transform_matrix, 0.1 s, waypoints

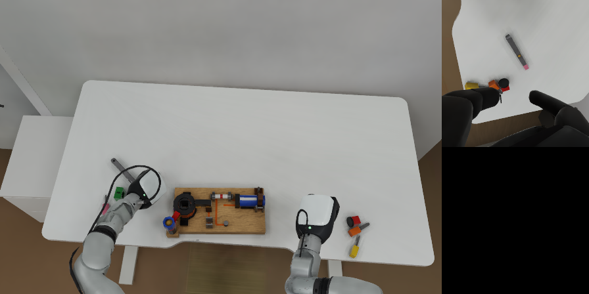R 311 -292 171, 30 -40 -87, 95 8 30, 34, tips -11 87 192, -12 138 196, -17 98 120, -37 101 116, -58 103 121. L 427 212 24, 36 31 -88, 57 -82 -5, 15, tips -6 88 195, -5 119 199, 5 92 124, 26 97 121, 46 101 126. Camera -3 -30 1193, 45 0 -89, 0 -100 0
right matrix: 0.048 0.951 0.305 0.311 0.914 0.082 -0.398 -0.292 -0.403 0.297 -0.865 0.171; gripper: 0.034; thumb: -0.011 0.087 0.192; index: -0.012 0.138 0.196; middle: -0.017 0.098 0.120; ring: -0.037 0.101 0.116; little: -0.058 0.103 0.121
left matrix: 0.737 0.569 0.363 0.427 0.482 -0.820 0.308 0.212 0.473 -0.052 -0.879 0.024; gripper: 0.015; thumb: -0.006 0.088 0.195; index: -0.005 0.119 0.199; middle: 0.005 0.092 0.124; ring: 0.026 0.097 0.121; little: 0.046 0.101 0.126

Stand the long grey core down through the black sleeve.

right matrix: 0.047 0.950 0.309 0.311 0.913 0.084 -0.400 -0.291 -0.406 0.301 -0.863 0.171; gripper: 0.040; thumb: -0.011 0.088 0.192; index: -0.012 0.137 0.196
left matrix: 0.727 0.572 0.379 0.433 0.488 -0.820 0.300 0.207 0.483 -0.033 -0.875 0.036; gripper: 0.000; index: -0.005 0.119 0.198
